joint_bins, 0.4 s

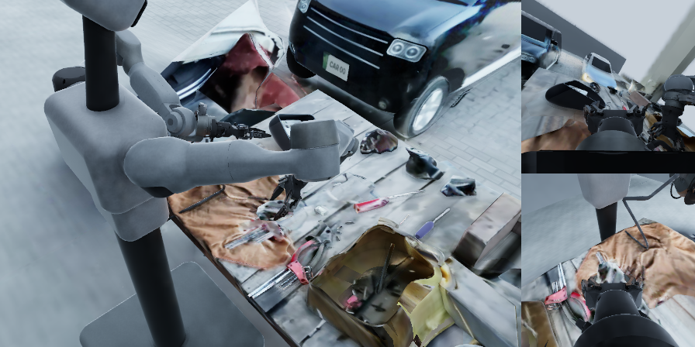R joints 55 39 -114 91 40 35 -77, 335 -234 91, -47 30 -83, 57 82 -4, 85. L joints 157 45 -90 -126 -95 -33 -41, 482 -36 197, 81 -55 -21, -42 -78 46, 89. Camera -279 -880 1029, 49 56 -66, 75 -66 0

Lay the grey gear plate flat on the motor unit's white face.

140 148 121 102 175 94 124 208 128 128 128 128 128 128 128 255
